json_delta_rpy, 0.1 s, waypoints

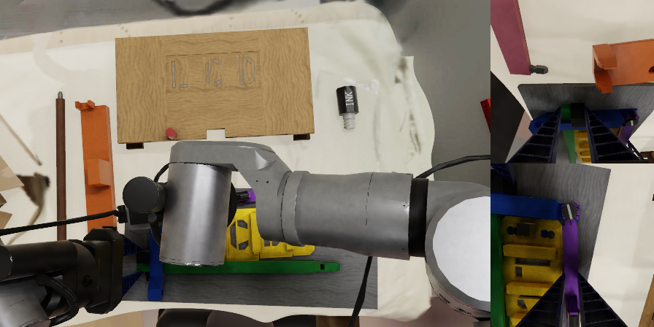R 308 50 16, -3 11 -99, 99 15 -1, 19. L 211 161 6, 0 -30 -96, 100 0 0, 33. Camera 304 1 749, 10 -3 -100, 0 -100 3

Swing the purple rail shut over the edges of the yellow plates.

{"right": {"position": {"x": -5.4, "y": -0.5, "z": 0.1}, "rotation": {"roll": 0.3, "pitch": -0.5, "yaw": -3.3}, "grip": 0.00}, "left": {"position": {"x": 0.2, "y": -0.2, "z": 0.1}, "rotation": {"roll": 0.0, "pitch": -0.1, "yaw": 0.0}, "grip": 0.00}}
